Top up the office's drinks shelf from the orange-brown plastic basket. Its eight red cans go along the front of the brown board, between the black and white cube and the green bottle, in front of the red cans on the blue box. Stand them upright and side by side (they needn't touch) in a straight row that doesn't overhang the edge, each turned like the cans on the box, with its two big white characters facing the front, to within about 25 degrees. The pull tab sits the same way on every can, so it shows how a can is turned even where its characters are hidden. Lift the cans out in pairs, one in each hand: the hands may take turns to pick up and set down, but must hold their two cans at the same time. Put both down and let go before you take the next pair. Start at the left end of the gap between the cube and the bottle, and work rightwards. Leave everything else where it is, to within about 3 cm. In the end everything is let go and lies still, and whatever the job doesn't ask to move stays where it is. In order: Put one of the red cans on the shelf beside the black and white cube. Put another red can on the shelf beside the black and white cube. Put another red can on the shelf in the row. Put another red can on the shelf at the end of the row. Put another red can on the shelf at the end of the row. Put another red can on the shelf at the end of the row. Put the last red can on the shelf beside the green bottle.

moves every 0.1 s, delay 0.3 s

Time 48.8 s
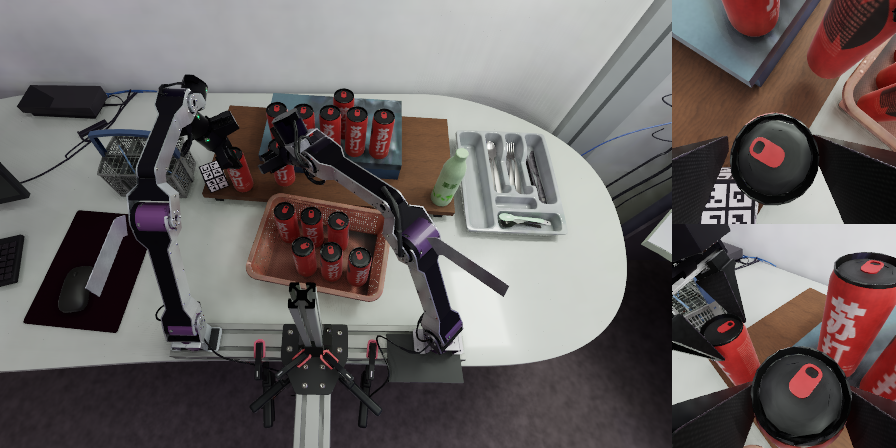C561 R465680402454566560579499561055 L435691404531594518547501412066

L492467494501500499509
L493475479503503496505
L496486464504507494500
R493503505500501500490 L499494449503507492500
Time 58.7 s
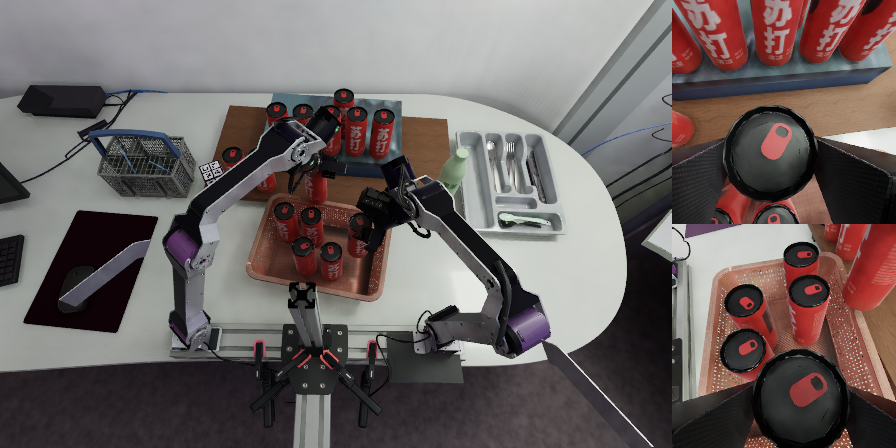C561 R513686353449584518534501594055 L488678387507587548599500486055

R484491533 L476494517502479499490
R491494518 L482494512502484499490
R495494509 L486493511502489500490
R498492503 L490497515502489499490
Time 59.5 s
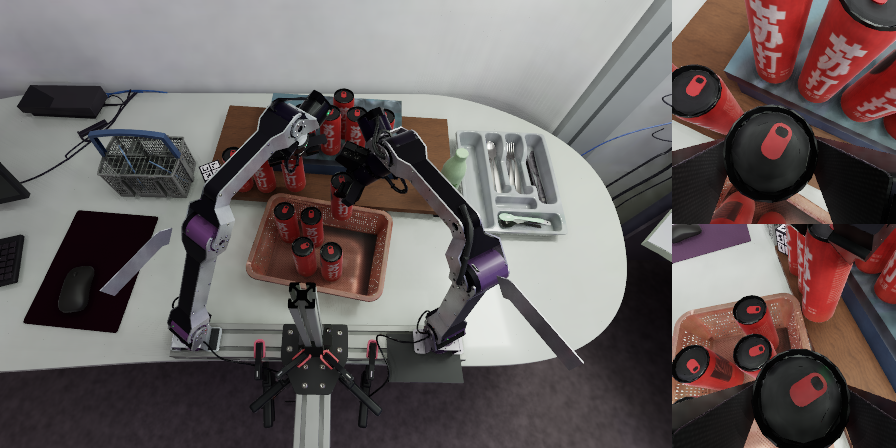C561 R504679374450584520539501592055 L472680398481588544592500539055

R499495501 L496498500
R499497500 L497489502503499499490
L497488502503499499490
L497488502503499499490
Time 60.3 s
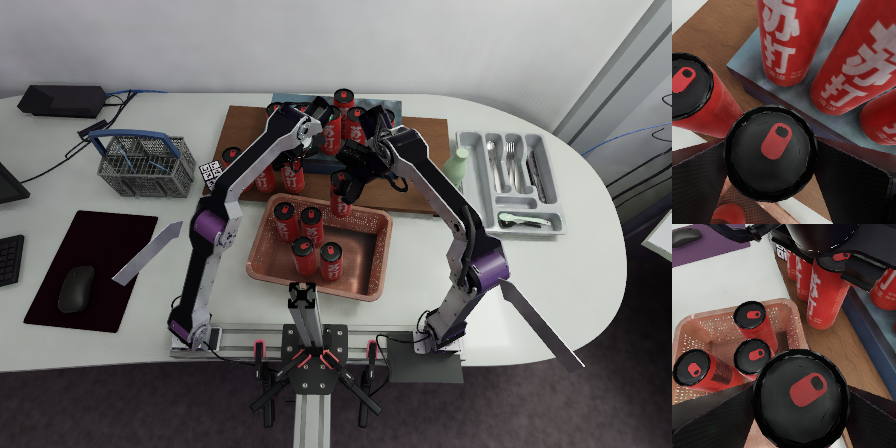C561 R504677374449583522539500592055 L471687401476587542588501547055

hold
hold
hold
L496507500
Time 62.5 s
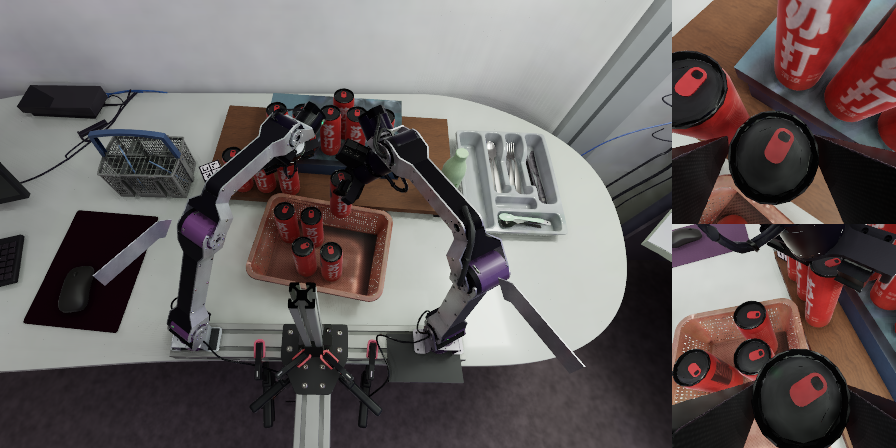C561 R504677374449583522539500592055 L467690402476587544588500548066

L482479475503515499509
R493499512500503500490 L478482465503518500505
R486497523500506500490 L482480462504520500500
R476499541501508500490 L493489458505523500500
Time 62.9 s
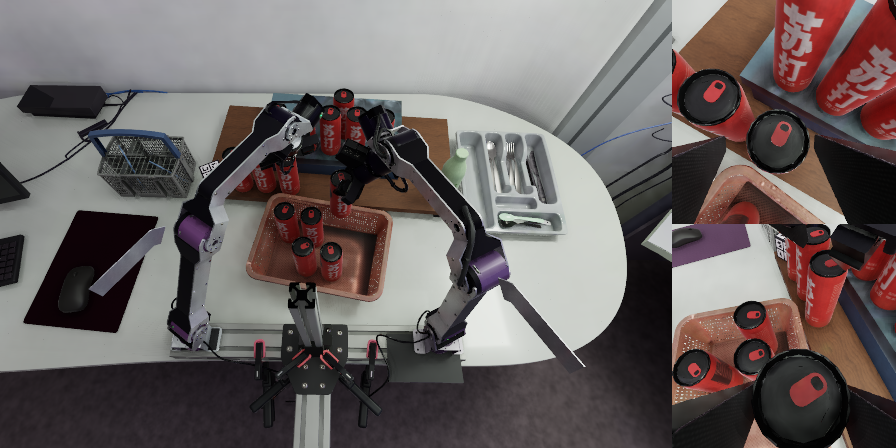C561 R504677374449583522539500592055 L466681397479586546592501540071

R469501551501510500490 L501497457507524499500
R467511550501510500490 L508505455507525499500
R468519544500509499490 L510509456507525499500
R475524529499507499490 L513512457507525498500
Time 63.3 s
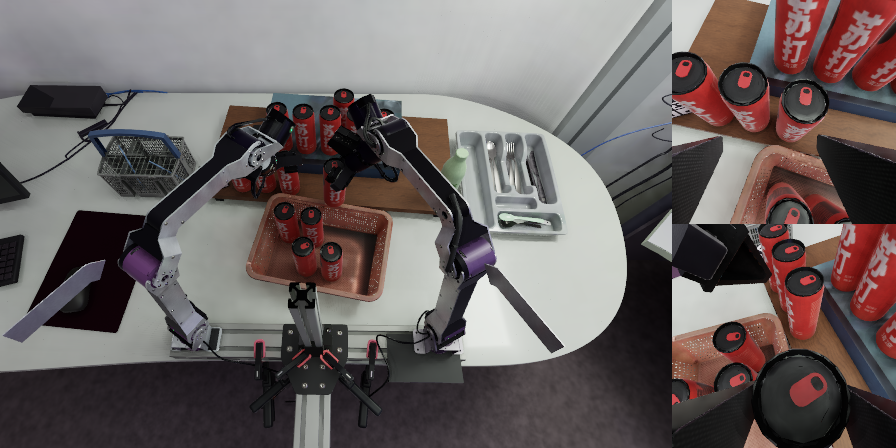C561 R498676385451583527548501587055 L461676384494583555599501510074

R480524518500505499490 L514514457507525497500
R489515508 L515515457507525497500
R495505503 L515516457507525496500
R499499502 L516517458506525495500
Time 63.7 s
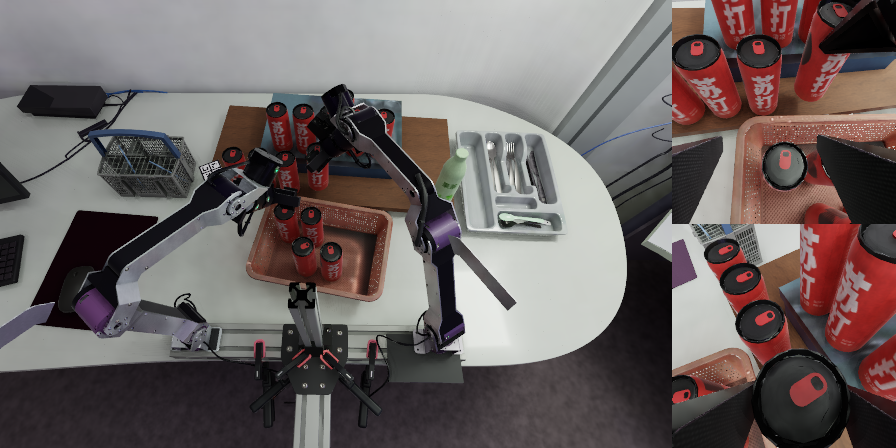C561 R488682399454583533559501581055 L466680368516578561597500474074

R500497502 L516517459506525495500
R500497502 L514516463505522496500
R500497502 L513514467504519496500
R500498501 L510510475503514496500
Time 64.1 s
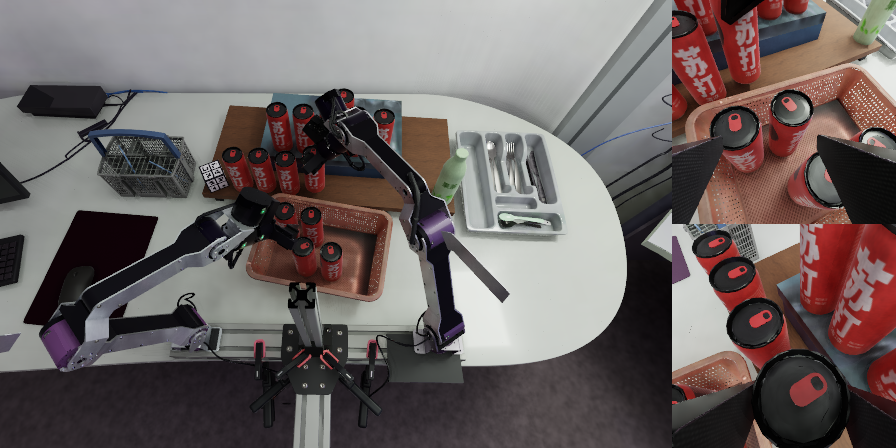C561 R486685400455583532560501580055 L473686353542571557581499442074

L507508481503511497500
L504504489502506498500
L502501495
L501499498
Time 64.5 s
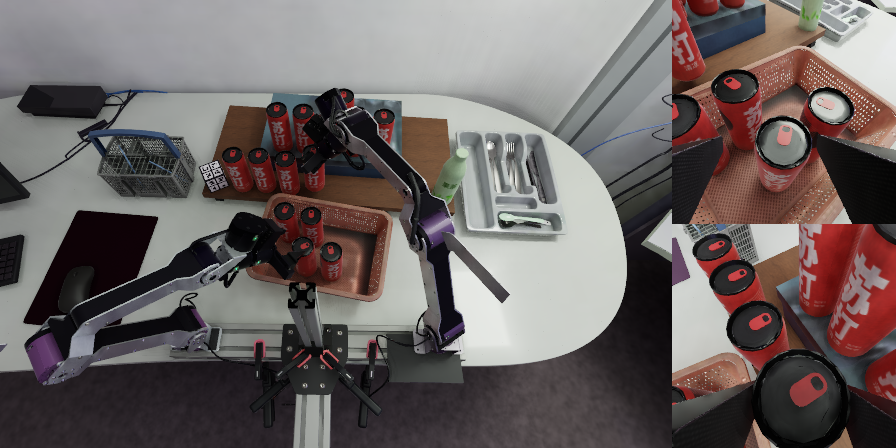C561 R486685400455583533560500580055 L478691341558565549565500424074

L501499498
L501499498
L501500498
hold
hold
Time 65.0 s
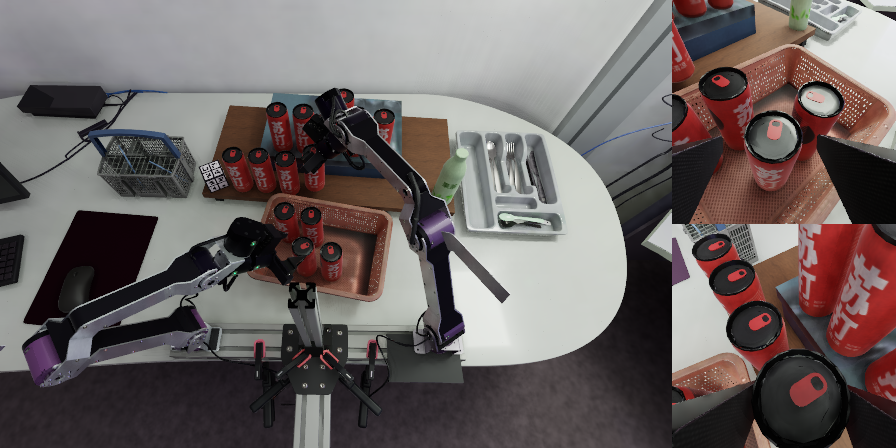C561 R486685400455583533560500580055 L478692340560564548563500422074

hold
R497507500
R493515500
R494521499
R496523498
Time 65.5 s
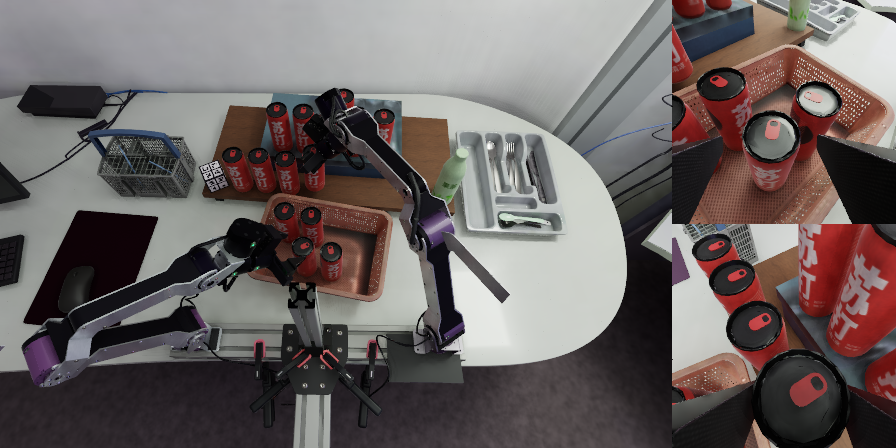C561 R486685401455583534560500580055 L478692339560564548562500422074

R499519499
R500513499
R501508499 L505508504
R501506499 L510517508
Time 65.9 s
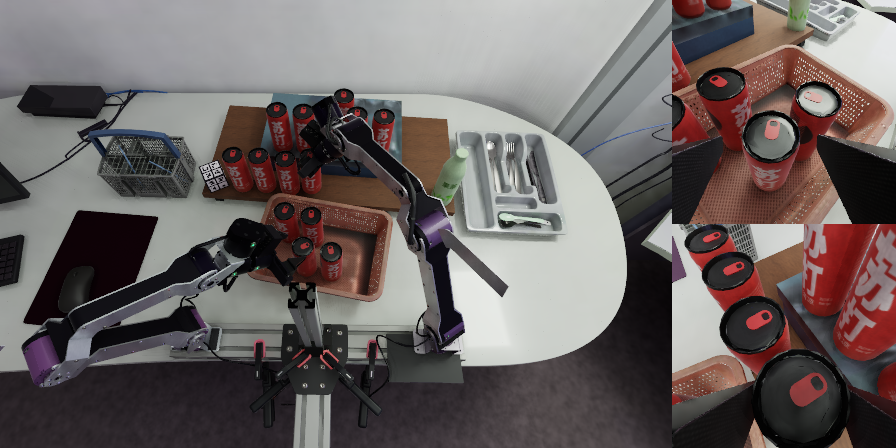C561 R483690401455582534560500580055 L478692339560564548562500422074

R501504499499500500514 L511527509
R501503500500500500512 L509533508498500503500
R503494498500500499510 L506527505498500503500
R506491494497500498500 L503521502498500502500
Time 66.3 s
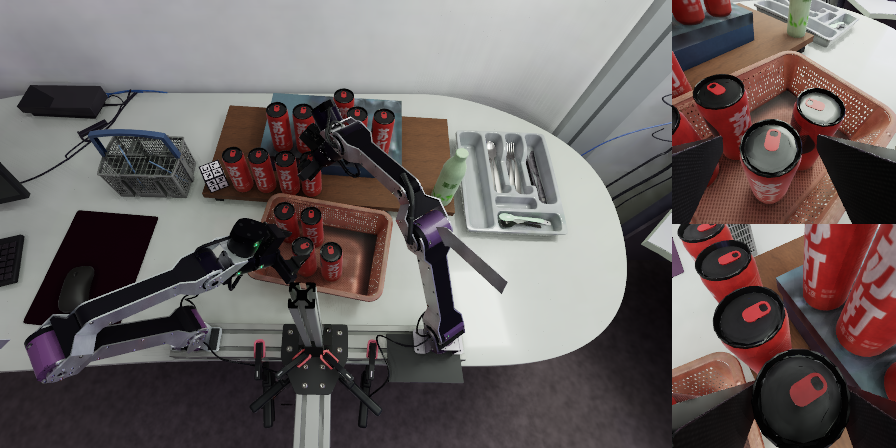C561 R483692401455583534560500580056 L481694342562561549562500422074

R510481492498500499508 L501512501
R513474489500500500508 L500508500
R513484477502503502505 L500504500499500501460
R512497466503505504500 L500503500499500501460
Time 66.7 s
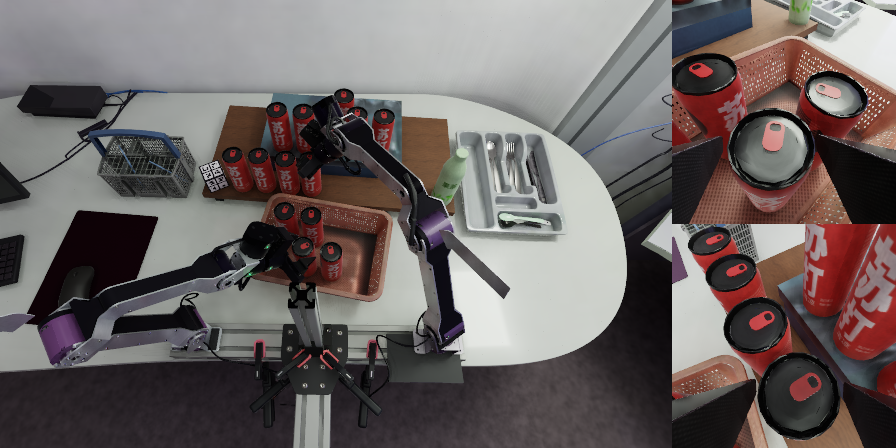C561 R484687400454582534560500580068 L484702343561563548562500422074

R513517454502506504500 L499502501500500501460
R512529447502505504500 L499502500500500501460
R512531455501504503500 L499494500499500501460
R511528465500503501500 L499486501500500501460
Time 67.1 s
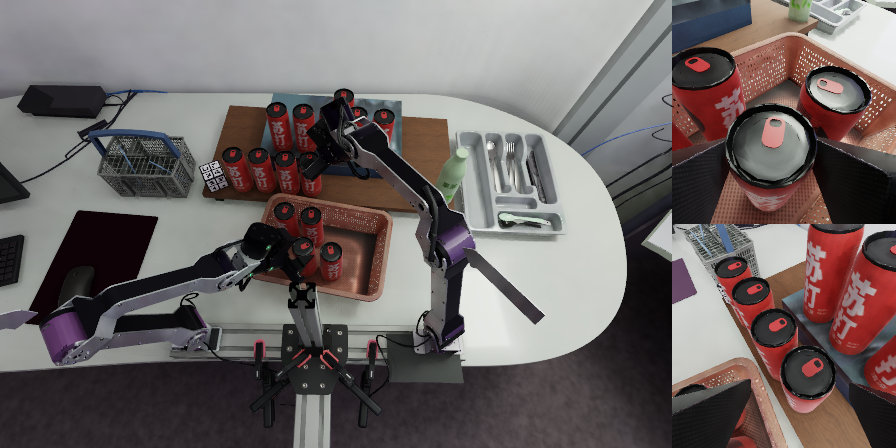C561 R487679392451576542564499577074 L484703343561563548562499422055

R508520481 L496474501
R505513491 L494463503501499498490
R503509498 L482448510504495496490
R502508499 L470440515505491495490
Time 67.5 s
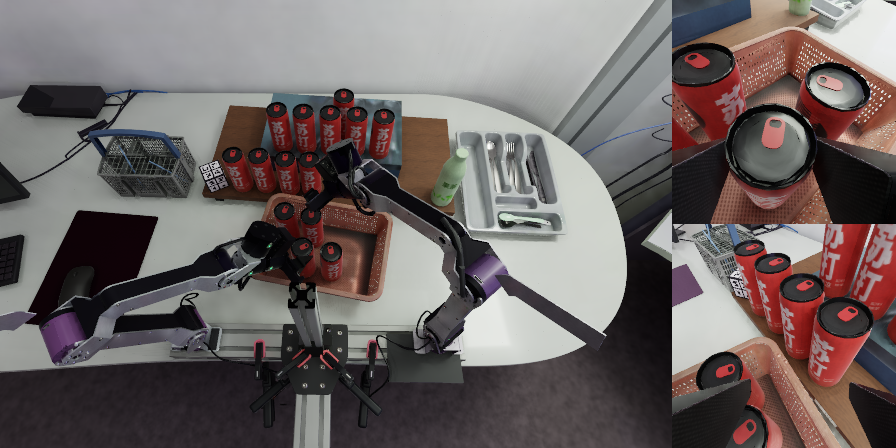C561 R490686378450572548569500573074 L483703342559567545562499421055

R501510489500503500500 L460439520505488495490
R500512479501505501500 L458441523505487496490
R498513466502505502500 L457453528505486497490
R498513462504506503500 L459464531505486498490
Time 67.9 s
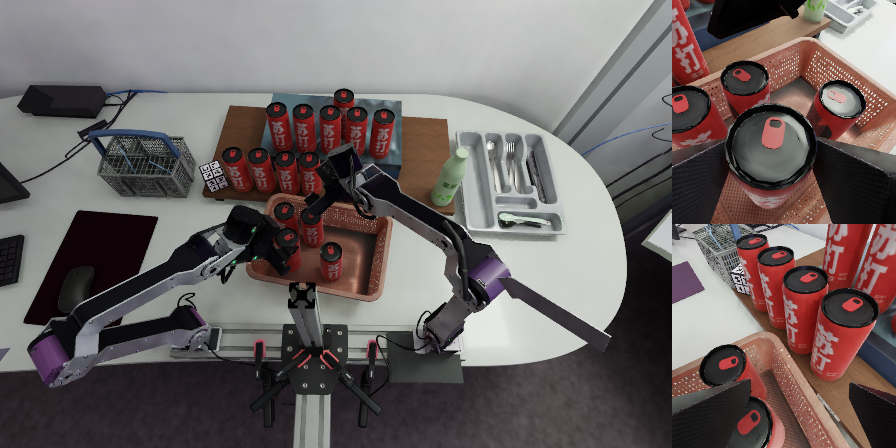C561 R490687377450571549570499572074 L473690345554569548568498427055

R498513465503504503500 L465477538504485499490
R499513471502503502500 L472485544503485499490
R501510484 L485491550503485499490
R501507492 L495495553504485499490
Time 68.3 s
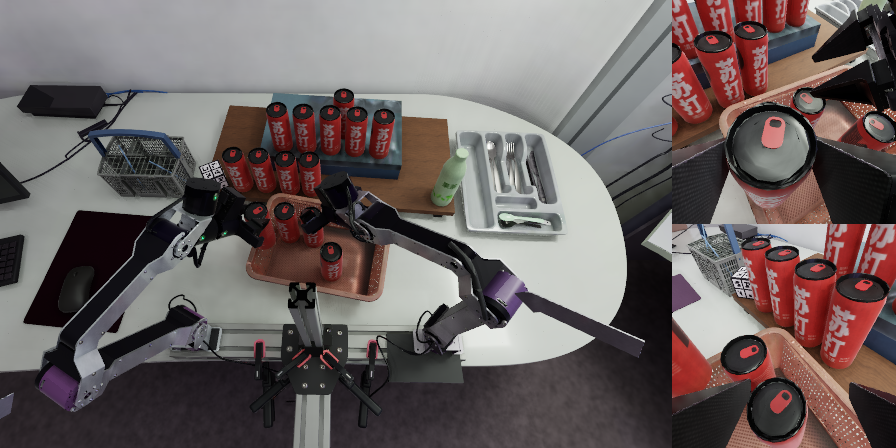C561 R489689366451566557576500565074 L456677355544568559580499441055

R502505498 L508496550504486499490
R502505500 L517496546504487499490
R502505500 L522495535503492499490
R502506499 L519494527503494500490
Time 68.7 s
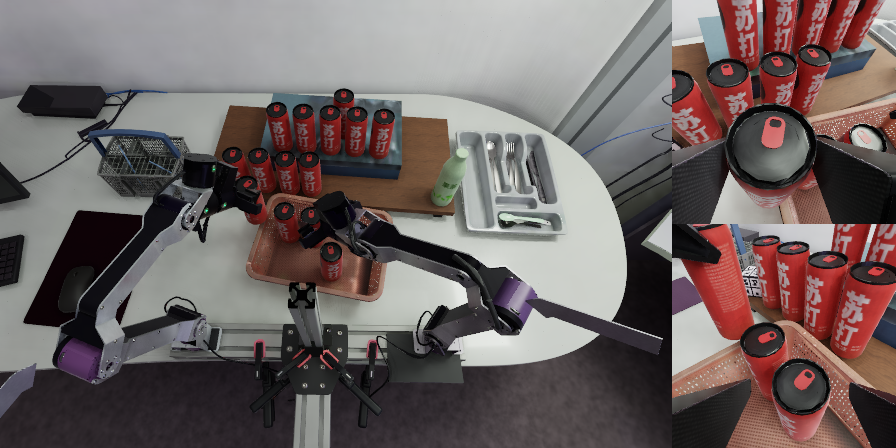C561 R488691361451564560577500563074 L451677373531567567591499460055

R502505499 L511491516504497499490
R501503500 L505489509505499499490
L501487504504499498490
L501487504504499498490
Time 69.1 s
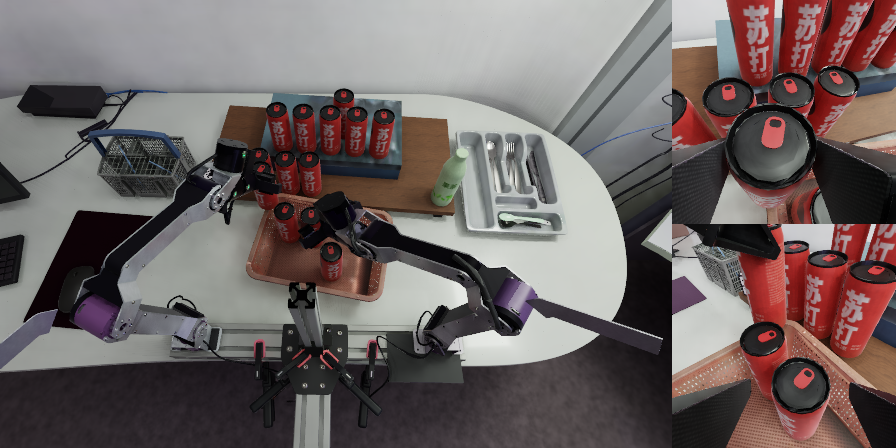C561 R489691361451564560577500563074 L457679384522568570596499471055

L501487503504500499490
L501488503504500499490
L501490503503500499490
L500492502
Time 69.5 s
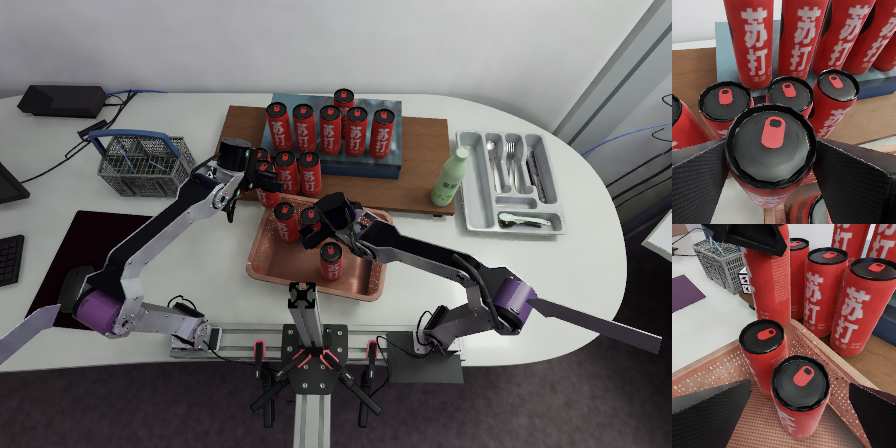C561 R489692361452564559577500563074 L458679385522567571596499471055

L500495501
L499497500
hold
hold
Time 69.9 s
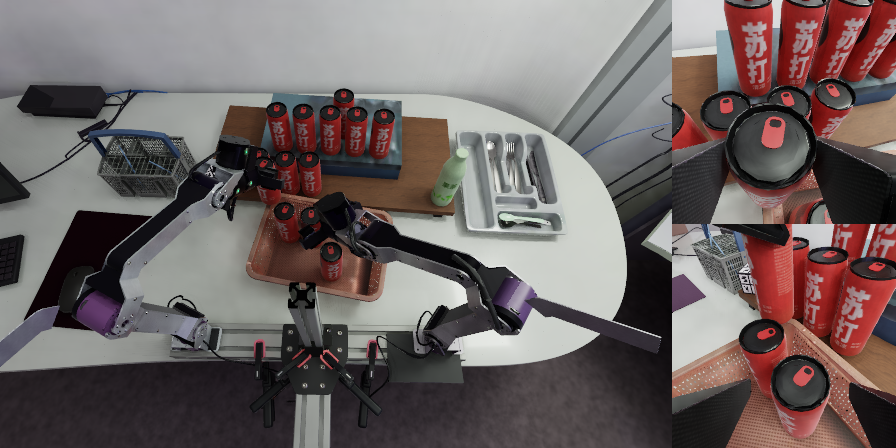C561 R489692361452564559577500563074 L458677386522565572596499471055

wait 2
R496509505
R492517510
R492526511
R494530510
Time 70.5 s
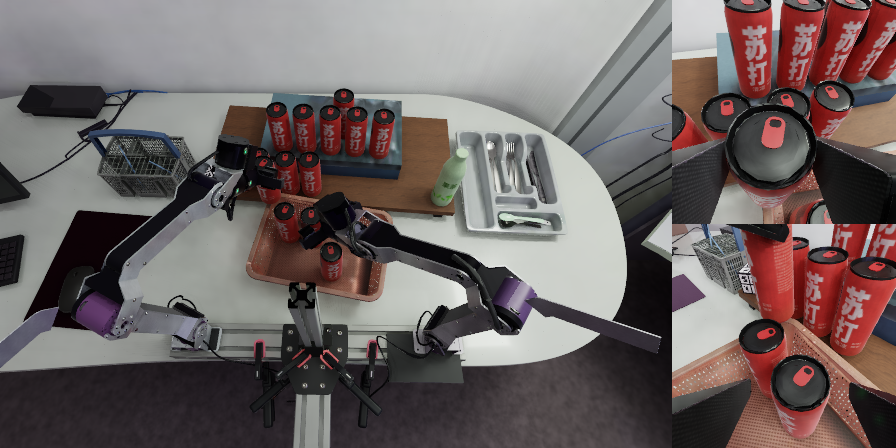C561 R488692361452564560577500563074 L458676386523565573596499471055

R496525506
R498519503
R499510501
R499506500
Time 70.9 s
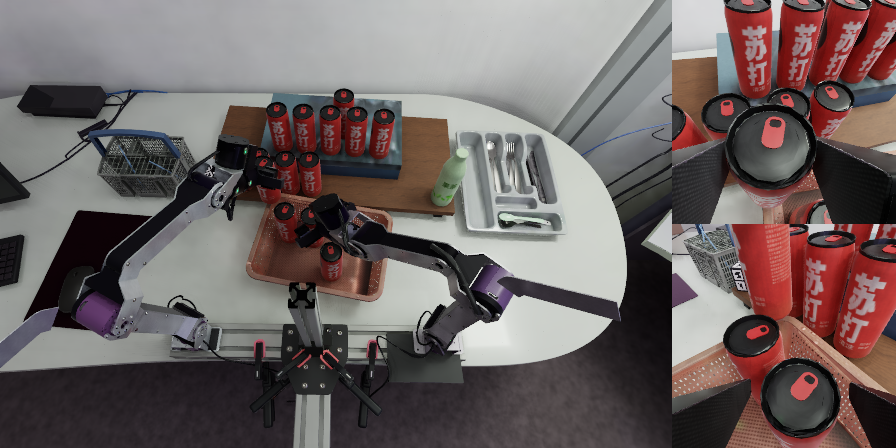C561 R485700365452564560578500562074 L458676386523565573596499471055

R500502500500499499460
R500501500500499499460
R500500500500499500460 L501489499501498500490
R500500500500500500460 L502478499501496500490
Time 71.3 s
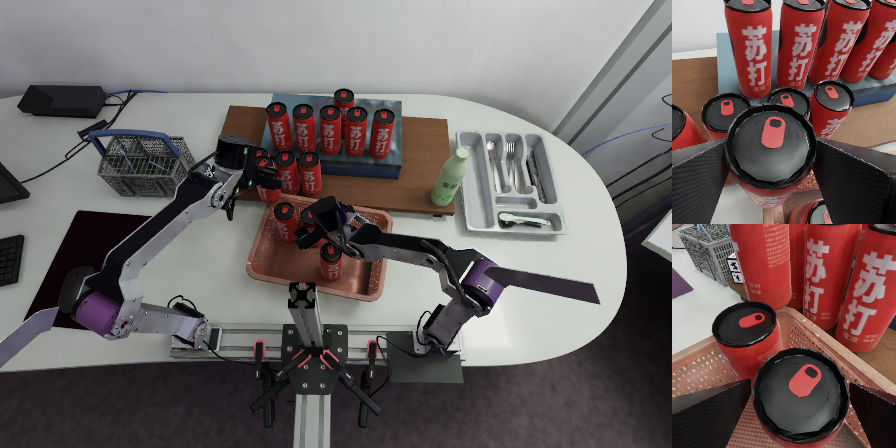C561 R485704366452564560578499563067 L458676386523565573596499471055

R500490500500500500460 L509467498501494499490
R500481500500500500460 L515463496501493499490
R503475496501501501490 L527473495500493499490
R504469495503502504490 L536485494499493500490
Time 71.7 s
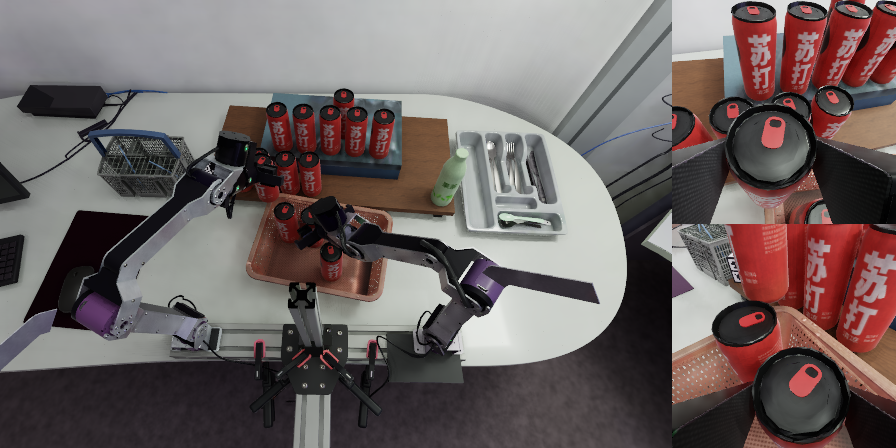C561 R485704366452565560578499563056 L458672385519565573597500475055

R518471490506505507490 L551500496498493501490
R533479484508507508490 L561510498498492501490
R549481485506506505490 L565521505498492501490
R557478487503504503490 L562530510498492502490
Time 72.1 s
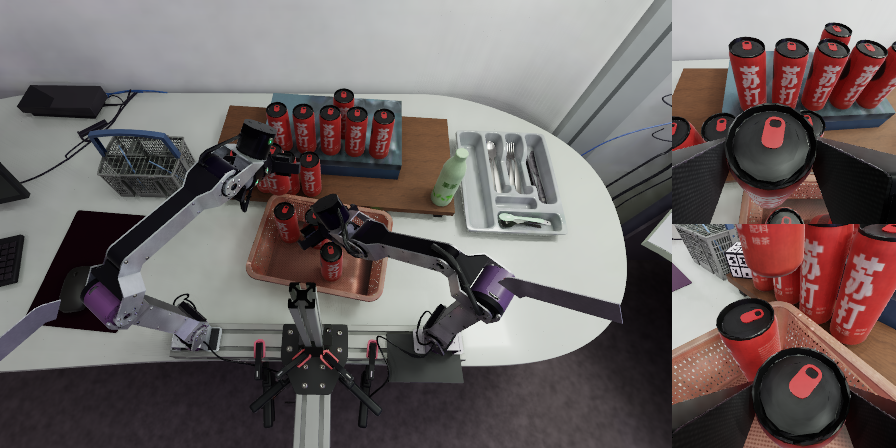C561 R489700363455567559579498561055 L468661383511564576599498488055

R552458497502504503490 L552536521499491503490
R544446501501503502490 L545539529499491503490
R536442508502501503490 L534540533500491503490
R533444514503501504490 L525539534500492503490
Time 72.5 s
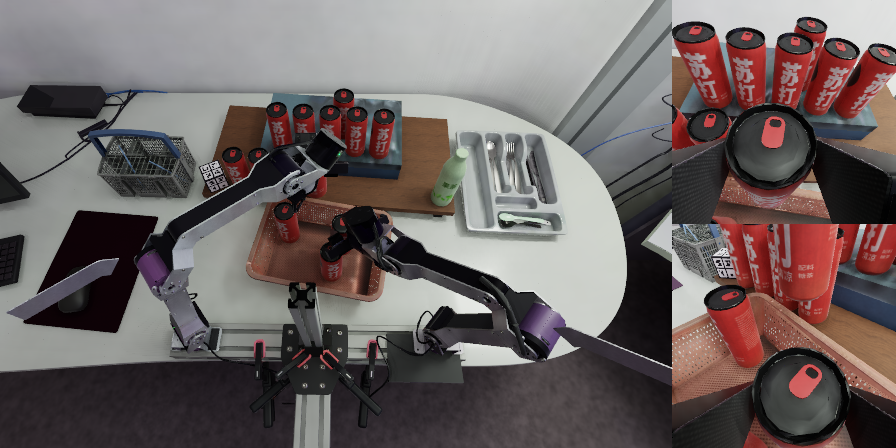C561 R508696356459566563583498556055 L491666384502565576600497500055

R531462514504502503490 L516532526499494502490
R528476512504502502490 L510525521500494502490
R516487506503501501490 L503513512500496502490
R505489504503501502490 L500506505
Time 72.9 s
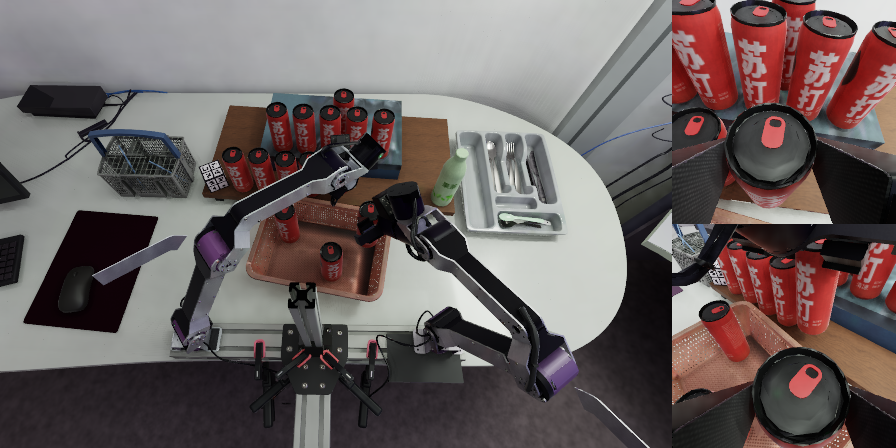C561 R523681358459568561583500556055 L504679395494565576600498510055

R498489503503500502490 L497502501
R498489503504500502490 L497501501
R498489503504500502490 L497501501
R499490503503500501490 L497500501
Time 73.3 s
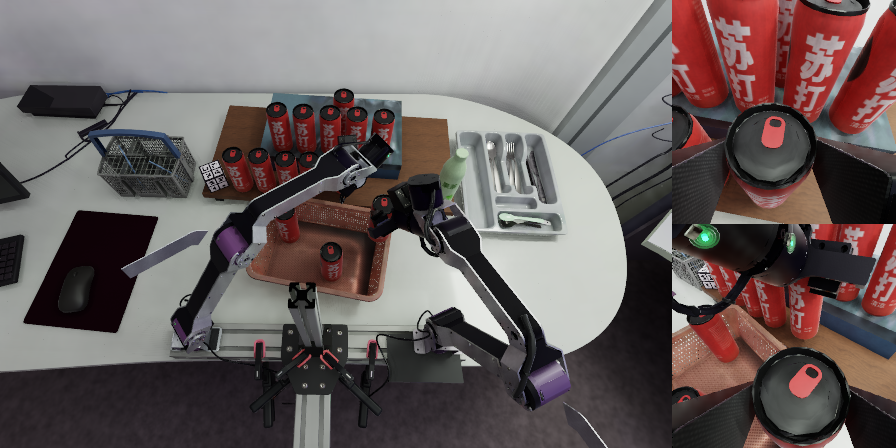C561 R529679360460568561584500555055 L507684399490565575599500513055

R499492502 L497501500
R499495501
hold
hold
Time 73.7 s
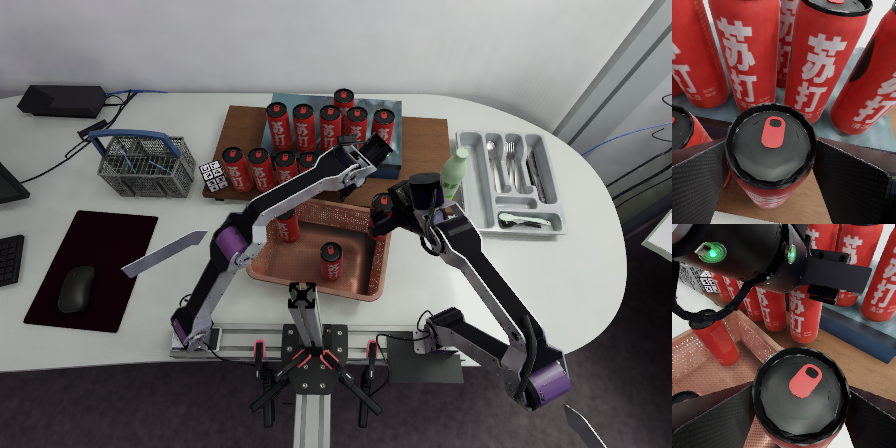C561 R528677360459567562584500555055 L506684399490565575599500513055

hold
L496506501
L492513501
L491517500
L493518499
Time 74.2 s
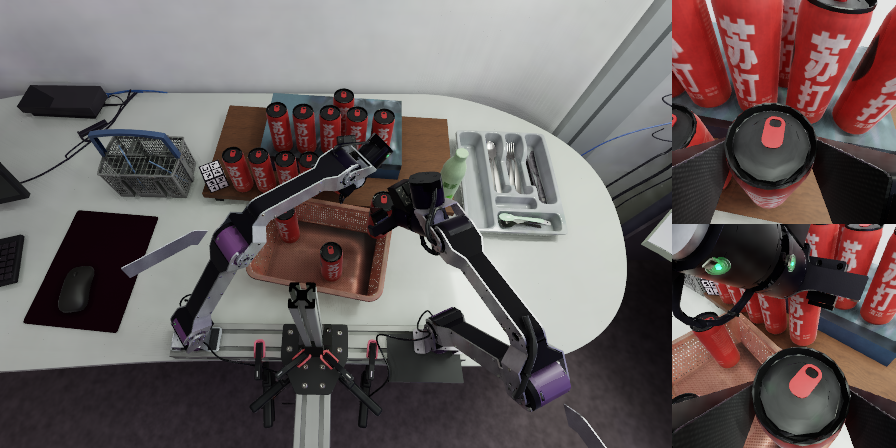C561 R528677360459566562583500555055 L506685399489565575599500514055

L498513499
L500508499
L501504500
L501504500
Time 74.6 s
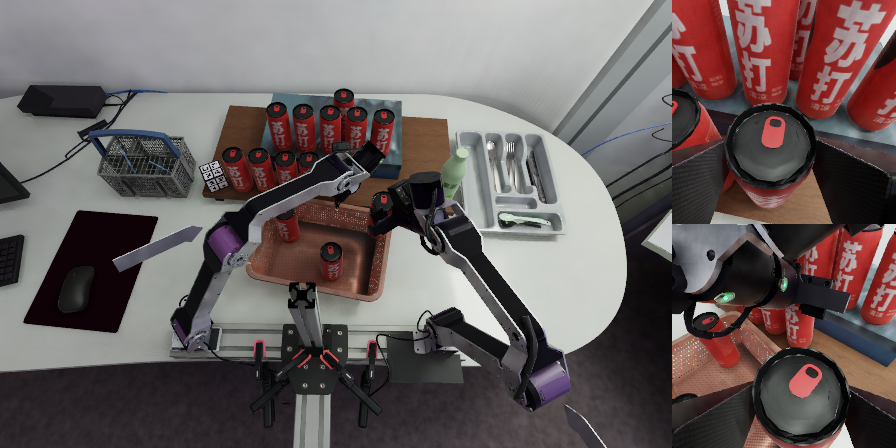C561 R528677360459566563583500555055 L503690400489565575599500515055

L501504500500501500514
L501504500499501500513
L500504500499501500510
L500508499
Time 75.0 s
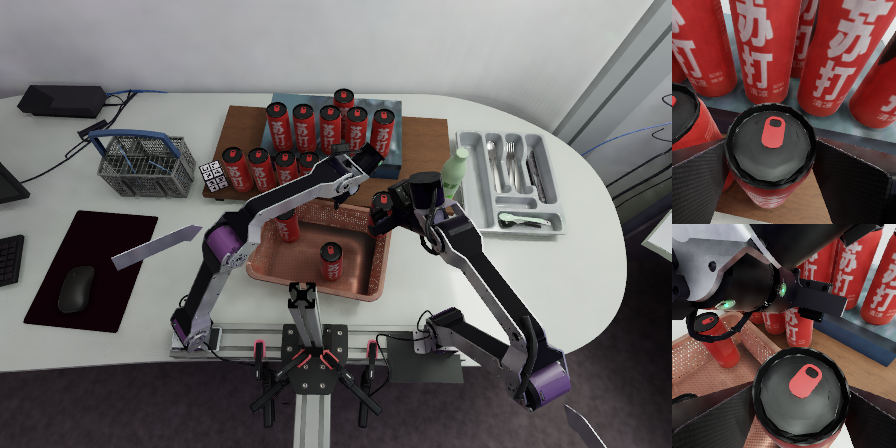C561 R528677360459566563583500555055 L503691400489564576599499515055

L501510498497501502500
L500510498498501502500
L501499495
L502487493
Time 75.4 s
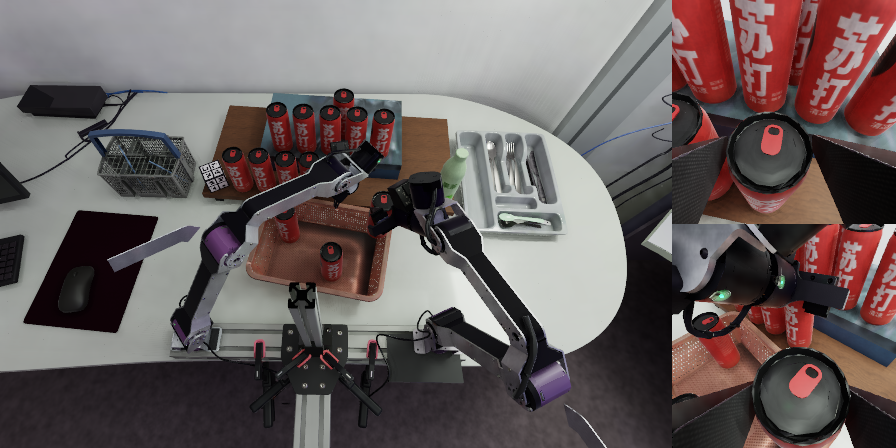C561 R528677360459566563583500555055 L503689400490563577599497515065

L501474486500500500509
L503466480501501499509
L493470473504505499505
L481478470508508499500
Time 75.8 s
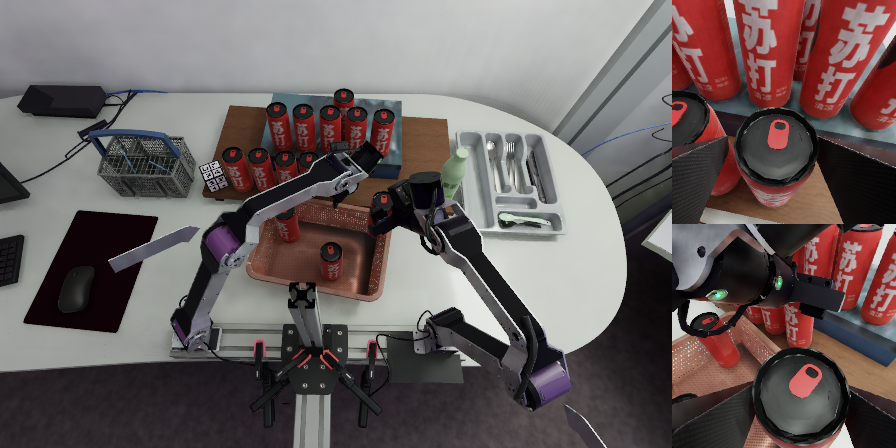C561 R528677360459566563583500555055 L502688399488565575599501515067

L463496461512513500500
L452509455515517500500
R499499511500499500490 L442520449517520500500
R497499522 L435526443520522499500
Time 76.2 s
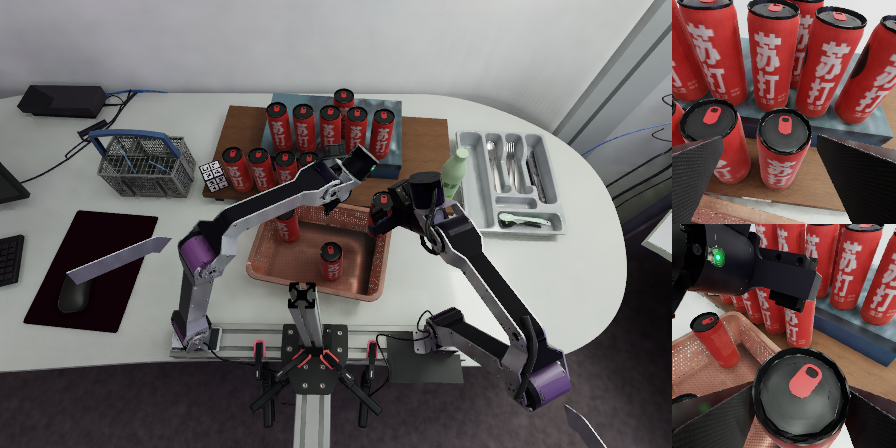C561 R528677360459566563583500555055 L499679390496559581600499506073

R495499538500499500490 L433528442520522497500
R493502547499498500490 L432530442520522496500
R492505556499497500490 L440527451517518496500
R491508560498497500490 L449524459514514496500
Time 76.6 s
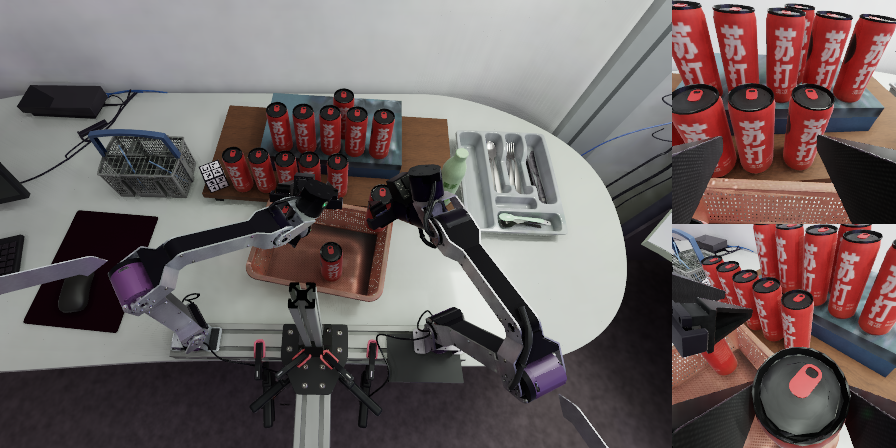C561 R527675366458565563583499556055 L486683378513545589599499486073

R491517553498498500490 L468516474508507497500
R491524545498498499490 L486507490
R493526530497497499490 L499499499
R495524522498498500490
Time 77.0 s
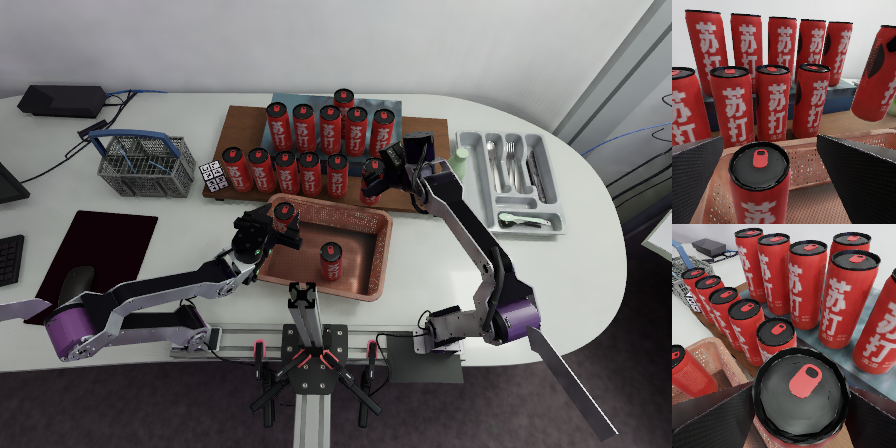C561 R524676386455564562580499560055 L469690363533527590594499466073

R498514511
R499506504
hold
hold
